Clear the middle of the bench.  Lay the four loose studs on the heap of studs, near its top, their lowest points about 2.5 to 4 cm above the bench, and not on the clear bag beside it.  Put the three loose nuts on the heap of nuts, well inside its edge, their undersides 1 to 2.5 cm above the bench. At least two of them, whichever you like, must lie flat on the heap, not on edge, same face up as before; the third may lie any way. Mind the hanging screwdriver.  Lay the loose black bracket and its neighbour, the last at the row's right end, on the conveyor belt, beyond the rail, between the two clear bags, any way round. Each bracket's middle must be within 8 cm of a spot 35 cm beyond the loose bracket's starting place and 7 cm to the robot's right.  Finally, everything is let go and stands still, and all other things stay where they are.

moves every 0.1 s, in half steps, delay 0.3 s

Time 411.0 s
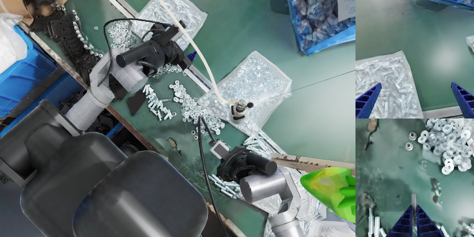C586 R537783236468591526571505571008e569692161 L507765334564558551561502421103e416731253

R553484470497524494494e501468473
R520494488499510497494e500488488
hold
hold
hold
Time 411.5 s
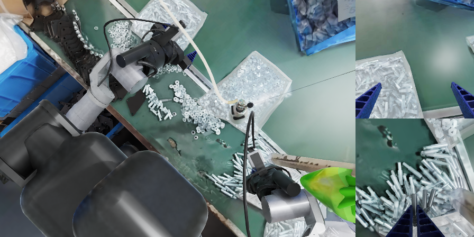C586 R560778226487595528591500541008e571681150 L507765334564558551561502421103e416731253

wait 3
R501512498
R501524498500498500494
R499522497
R499514497
R498512499
R498508499500498500514
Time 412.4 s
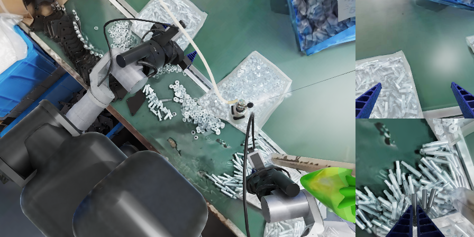C586 R560781225487595528591500542008e571682150 L507765334564558551561502421103e416731253

R498504499500498500506
hold
hold
hold
hold
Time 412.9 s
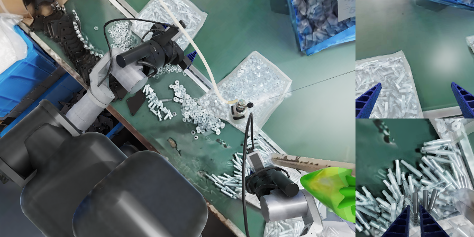C586 R560782225487595528591500542015e570682151 L507765334564558551561502421103e416731253

hold
R499488502
R499476502
R481450517515504506514
R464432533530506512514
R453428531533504516509
R453428531533504516500
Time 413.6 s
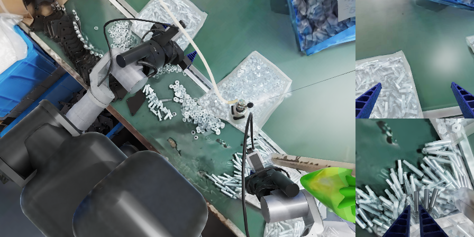C586 R558777227486594532591499541019e570679148 L507765334564558551561502421103e416731253

R452428533533506514500
R453428531533506514500
R471458516520502509500
R492488502
hold
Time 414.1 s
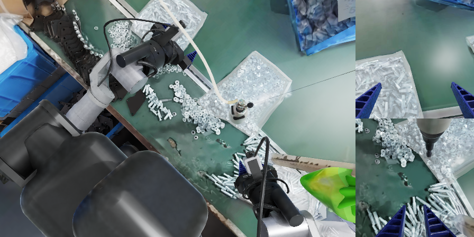C586 R548760235477578558593499537027e568670140 L507765334564558551561502421103e416731253

hold
hold
R500504500e501504503
R491514504499498502500e500522504
R477528513e500546509
R464542519499496502500e497566514
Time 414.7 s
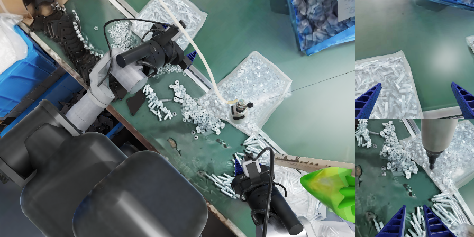C586 R545757236476575562593500537027e567670139 L507765334564558551561502421103e416731253

R453554522498494504500e491582520
R445562529498496504500e482594524
R434566537498498504500e472604530
R424564543e461606538
R418562549499498502500e449606543
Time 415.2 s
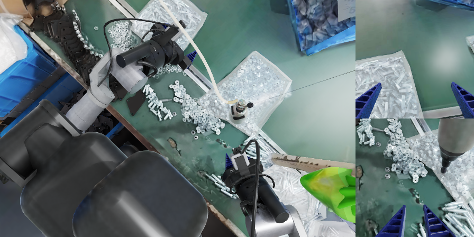C586 R536768242472575560591501541027e564685143 L507765334564558551561502421103e416731253

R414554553e440602547
R412544556e432592549
R413534559500504500500e426580551
R415524558500506500500e424570552
R422514555502506501500e427556549
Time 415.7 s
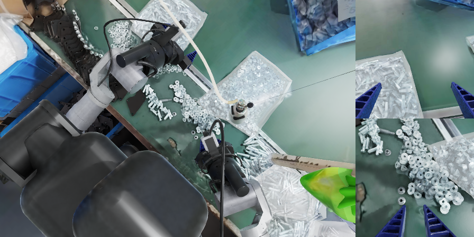C586 R518782254471575560591501542027e553709152 L507765334564558551561502421103e416731253

R435506548e435542544
R444502540500504500500e443532537
R460498531e457522529
R475498516500504500500e475512516
R492500507e490504506
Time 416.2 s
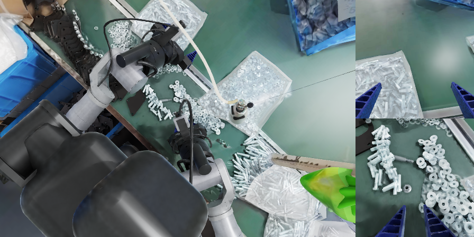C586 R499786268474574562592500538027e536724164 L507765334564558551561502421103e416731253

R496500500
hold
hold
hold
R497510505
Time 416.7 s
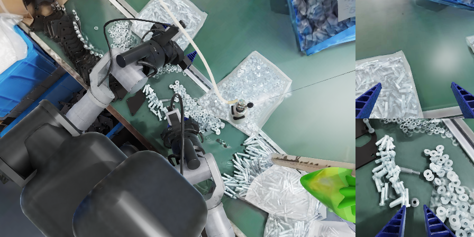C586 R495786272476574562593500537027e531727168 L507765334564558551561502421103e416731253

R496520511
R497526514
R499520511
R500512504
R499510502
R499504502500498500473
R499502502500498500473
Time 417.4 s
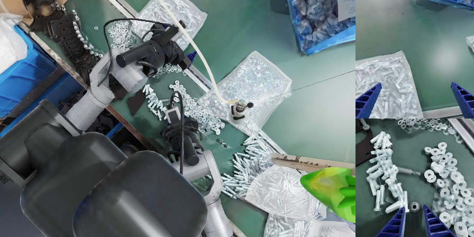C586 R494791273476574562593500536027e530728170 L507765334564558551561502421103e416731253

R501500503500500500486
R499500502500500500489
R499498502500500500489
R502500501500500500489
R502486501
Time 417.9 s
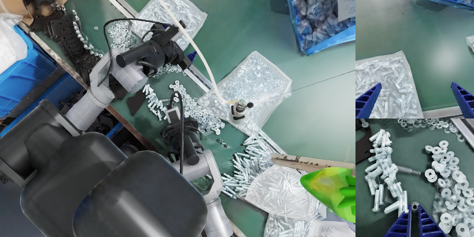C586 R494792274475574562593500537012e530727170 L507765334564558551561502421103e416731253

R500474500
R527448497500504500490
R555428491500508500490
R542450498503506499490
R511482501
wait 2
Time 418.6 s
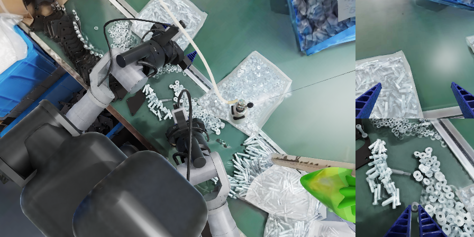C586 R500780273478574563594500533012e535725168 L507765334564558551561502421103e416731253

hold
R517508494e523490495
R562518482500498500490e573464488
R607518479e607438484
R604508484499502497490e586442488
R550500496e538472498
R509500500
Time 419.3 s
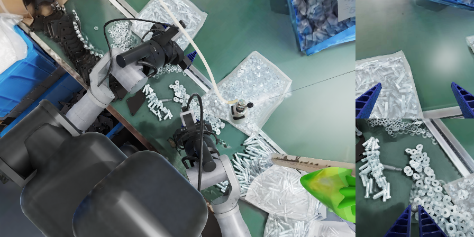C586 R511783269476574563594501534012e543721166 L507765334564558551561502421103e416731253

hold
hold
hold
hold
R500510500
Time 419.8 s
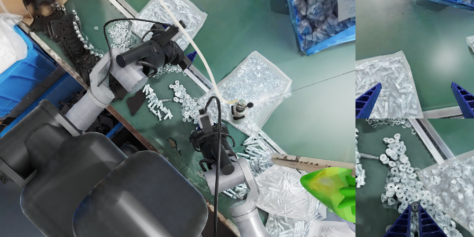C586 R518783269477574563594500533012e551715165 L507765334564558551561502421103e416731253

R501522498
R499522497
R499516497
R498512499
R498508499500500500514
R497508496498500499510
R498508495498500499507
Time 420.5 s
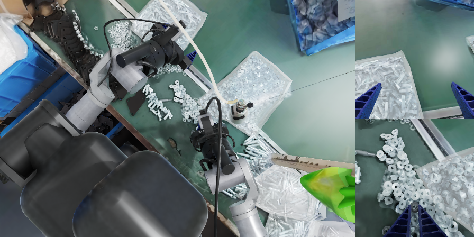C586 R518786269477574564594500533012e551716165 L507765334564558551561502421103e416731253

R500506496
R500506496
R500506496
R500494496
R500482496
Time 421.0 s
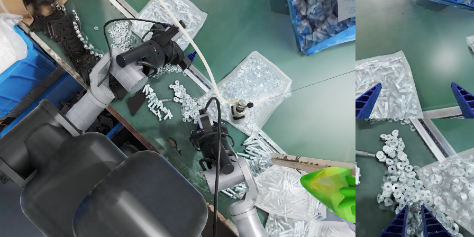C586 R518786269477574564594500533021e551715164 L507765334564558551561502421103e416731253

R492450473500496500500
R483424452502492501500
R485448469502494501500
R492482493
hold
hold
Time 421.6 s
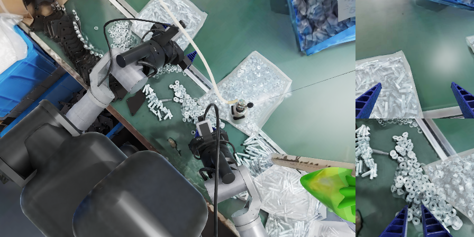C586 R516777263476575562593500536021e553713160 L507765334564558551561502421103e416731253

R495520479e487504477
R486558435e463506434
R480570416e457502424
R486540447e476500457
R497508489
hold
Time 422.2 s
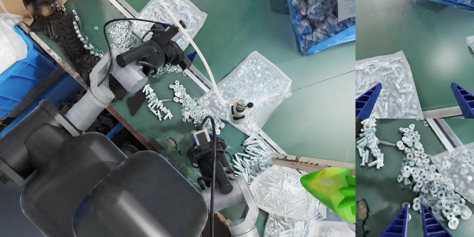C586 R513785252475574562593500537021e550713153 L507765334564558551561502421103e416731253

hold
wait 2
R488476514496486495506
R476454528490472490506
R471438544491464488500
R473440540490464490500
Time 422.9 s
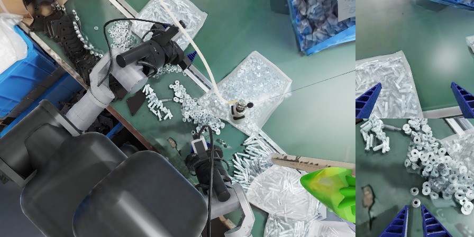C586 R512786251475575561592500538022e549712150 L507765334564558551561502421103e416731253

R486464525497478494500
R498486512502494496500
hold
hold
hold
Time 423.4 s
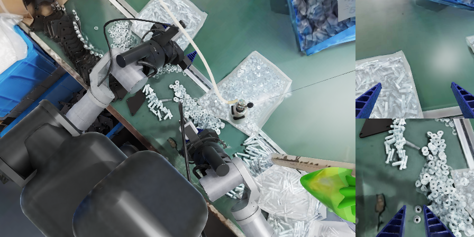C586 R507775258467581548581498559026e557711168 L507765334564558551561502421103e416731253

hold
R500504504500498500500e500502509
R496512520498496499500e494508527
R491522541496492495500e486516554
R484528558494486494500e479520575
R477532567494482494500e473518590
R468530571492480493500e466512600
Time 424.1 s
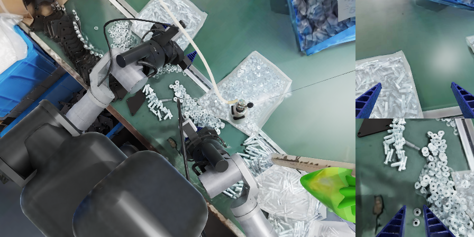C586 R506777262467583546579497561026e555713174 L507765334564558551561502421103e416731253

R457528565490478492500e458506605
R450522562490476492500e453498602
R450516550490476492500e453492590
R454510538492480493500e456488576
R464508524493484496500e465488556
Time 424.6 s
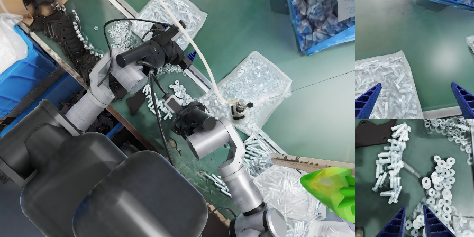C586 R495784279464587533565498576026e546715196 L507765334564558551561502421103e416731253

R477504513495490497500e477492533
R493502505e491496513
hold
hold
hold
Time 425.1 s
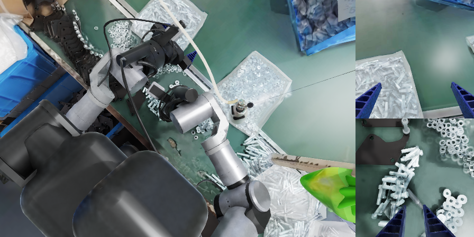C586 R487785285463590524556500583026e538714210 L507765334564558551561502421103e416731253

hold
R499512502500496500500
R494522503500490500500
R489526503500490500500
R491524504500492500500
R495518502e505484516
R499512502e512482516
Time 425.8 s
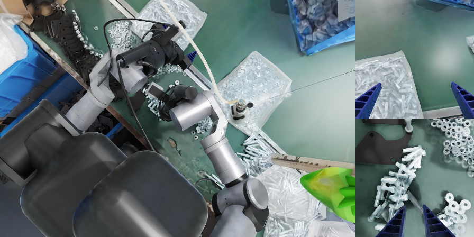C586 R486788285462590523551500586026e537713212 L507765334564558551561502421103e416731253

R504508497498500499475
R502504496498500499475
R503502499500500500487
R503502499500500500491
R503502499500502500491
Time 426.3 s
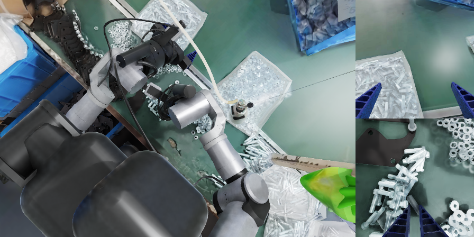C586 R485792286462590521549500587010e537711214 L507765334564558551561502421103e416731253

R503502499500502500492
R503490499
R501478498
R502448476496514495492
R505424453493530492492
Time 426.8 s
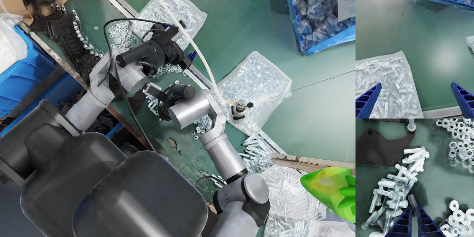C586 R485791285462590521549500587010e538711214 L507765334564558551561502421103e416731253

R501414444496532491492e542482486
R499414440493530492492e534478496
R500448466497514494492
R496482495
hold
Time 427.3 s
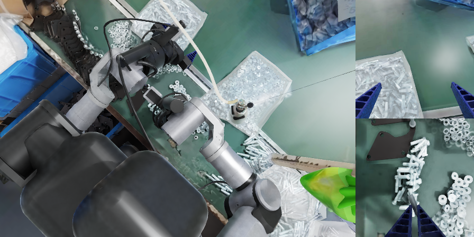C586 R487775273474594522569502572010e544709211 L507765334564558551561502421103e416731253

hold
hold
R508500498e506500494
R533506491500506500492e519500478
R561516481499512502492e538500457
R588522469496518503492e549498436
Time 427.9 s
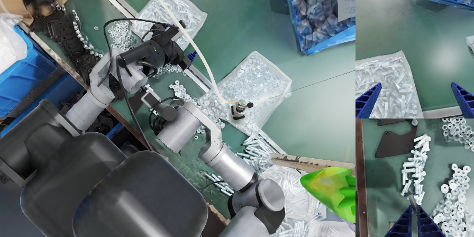C586 R487773272475594523570501571009e548708209 L507765334564558551561502421103e416731253

R611524452495520502492e557492417
R626522437496522500492e561484401
R632520422495524497492e560474391
R632514410495522497492e552464385
R627508401494520494492e543454384
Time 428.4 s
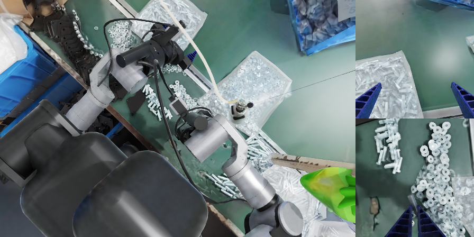C586 R513778262479595524580503559009e558705193 L507765334564558551561502421103e416731253

R620500397495520493492e533444390
R603492399495516493492e524440399
R586488406494512490492e515442415
R567486420495510493492e507446433
R547488439496506495492e504458452
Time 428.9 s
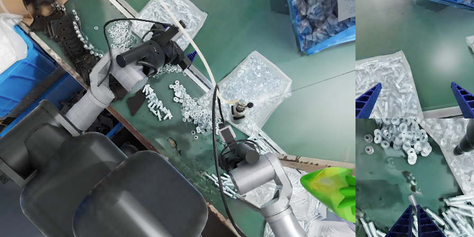C586 R543780239488597523590501544009e569695168 L507765334564558551561502421103e416731253

R526490464497504496492e501474473
R507496488e500490491
hold
hold
hold
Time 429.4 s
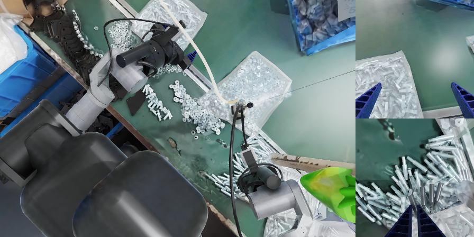C586 R557777224495598519592497538009e571684154 L507765334564558551561502421103e416731253

hold
R499512502
R499524502
R498522499
R498514499
R497510501
R497508501500498500514
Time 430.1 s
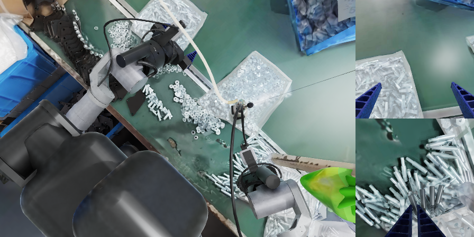C586 R557780224495598520592497538009e570685154 L507765334564558551561502421103e416731253

R498504499
hold
R498502499500500500493
R498502499500500500491
R498500499500500500494
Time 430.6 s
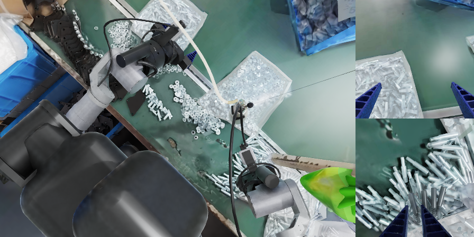C586 R557781224495598520592497538020e570686154 L507765334564558551561502421103e416731253

hold
hold
hold
R500488500
R500476500
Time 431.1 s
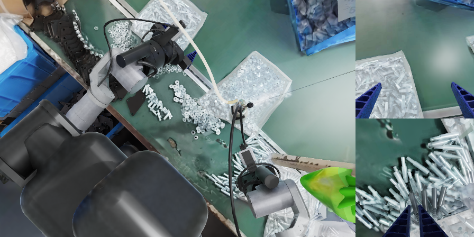C586 R557782224495598520592497538014e570686154 L507765334564558551561502421103e416731253

R480448516506516501514
R459426532511530501514
R469450527509516500509
R491484513
hold
hold
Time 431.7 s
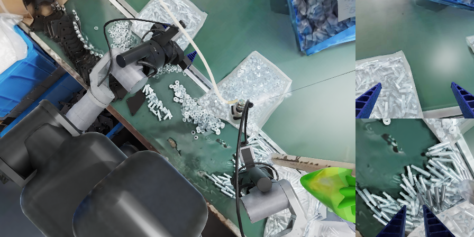C586 R551771227497597524597496526026e571685154 L507765334564558551561502421103e416731253

hold
R495504504e499506502
R480518516507498504500e491522500
R459536530515498506500e478544495
R438550539520500509500e466564491
R418554546525500514500e452576487
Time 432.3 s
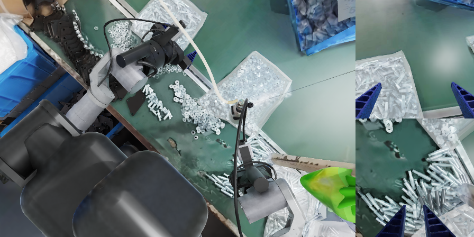C586 R550772229497596527596496526027e569688154 L507765334564558551561502421103e416731253

R408550547527502513500e439580482
R401540546530504512500e427578478
R398530544529506514500e422570475
R408520538525506512500e423560478
R423508533522506510500e428546481
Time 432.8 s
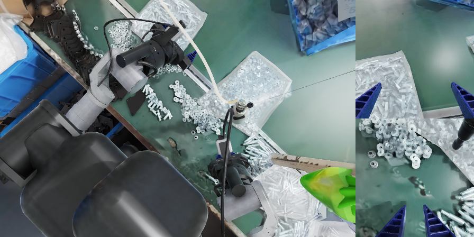C586 R530783243490586550597497525027e557704151 L507765334564558551561502421103e416731253

R442502523517506507500e442532484
R466502511509504505500e465518490
R486502501e486506497
hold
hold
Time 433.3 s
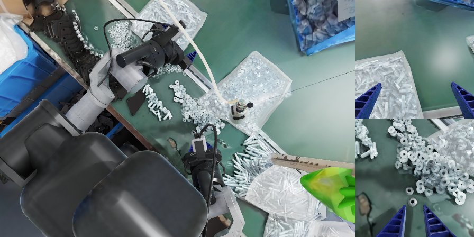C586 R512785251486574565598500520027e542715146 L507765334564558551561502421103e416731253

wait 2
R500512504
R500522509
R498528508
R500524509
R499516506
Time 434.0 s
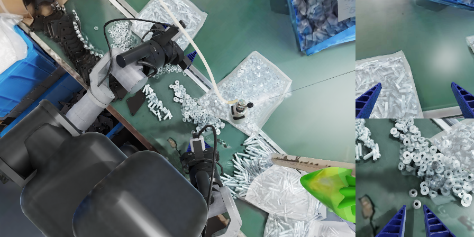C586 R512787251487574566598501519027e540716146 L507765334564558551561502421103e416731253

R500510504
R499510502
R499506502501498498474
R499502502501498498474
R497500501500500500486
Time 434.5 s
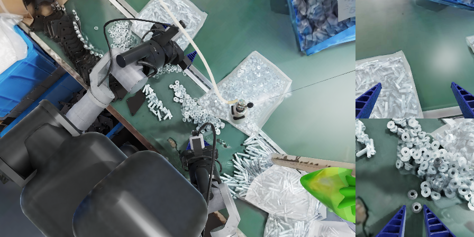C586 R512791253487574566598501519027e539718148 L507765334564558551561502421103e416731253

R498500499500500500488
R498500499500500500488
R500500500500500500488
R500488500
R498476499
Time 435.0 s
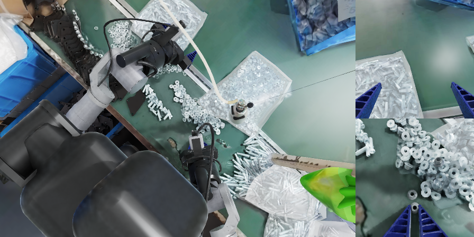C586 R512792253487574566598500520013e540718149 L507765334564558551561502421103e416731253

R496462516500484500490
R494454531500468500490
R504466530501478498490
R506490510501494498490
hold
hold
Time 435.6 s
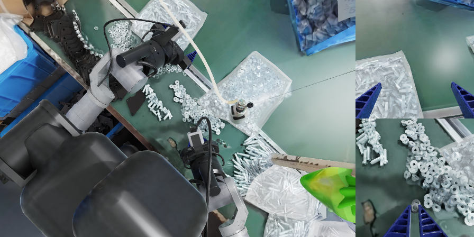C586 R511784256478574563595500532013e547715153 L507765334564558551561502421103e416731253

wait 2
R500502525e493512521
R491502582e480536574
R479490630e469544615
R478486611e472530601
R488492551e486512547
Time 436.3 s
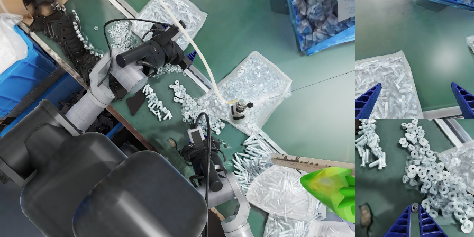C586 R510784261477575562594500534013e548716158 L507765334564558551561502421103e416731253

R500498509
hold
hold
hold
hold
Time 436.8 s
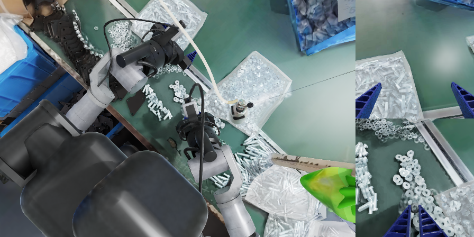C586 R507783277478574563594500533013e543722173 L507765334564558551561502421103e416731253

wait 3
R502512501
R502522501
R499524497
R496516498
R498512499
R497508501500500500514
R496504500500500500510
R496500500500500500507
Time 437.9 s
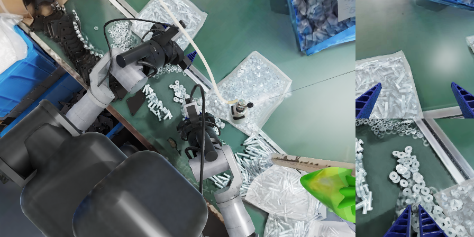C586 R508786277478574563594500533013e542722173 L507765334564558551561502421103e416731253

hold
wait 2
R498488499
R500476500
R505462487496514500500
R509454471490530501500
